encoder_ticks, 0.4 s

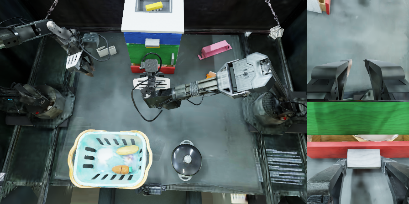R joints 2 41 -8 -60 73 119, 158 26 40, 83 0 -56, 1 -100 2, 50. L joints 54 -24 48 -32 64 60, 114 267 126, -23 -42 -87, -96 -5 28, 21. Camera -244 3 777, 34 2 -94, 3 -100 -1
2068,2511,1959,1369,2884,3400,50,2664,1770,2598,1687,2781,2734,21

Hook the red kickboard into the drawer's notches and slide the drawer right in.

2055,2507,1962,1365,2876,3395,7,2664,1770,2598,1687,2781,2734,21
